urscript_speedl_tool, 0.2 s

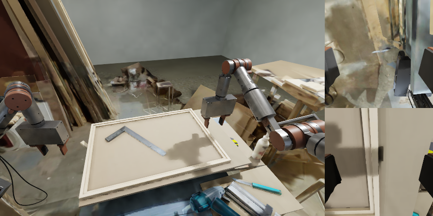R 254 485 593, 0 100 0, 97 0 25, 72. L -449 507 437, 1 100 1, 100 -1 2, 72. Base. Head 0 34. Camera 652, 0 55 83, 100 0 0

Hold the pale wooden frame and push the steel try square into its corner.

speedl(in_tool([0.000, 0.000, 0.000, 0.00, 0.00, 0.00]), a=5) # right
rq_move(0) # right
speedl(in_tool([0.000, 0.000, 0.000, 0.00, 0.00, 0.00]), a=5) # left
rq_move(0) # left
set_base([0.048, 0.011, 0.00])
set_head([0.00, 0.00])
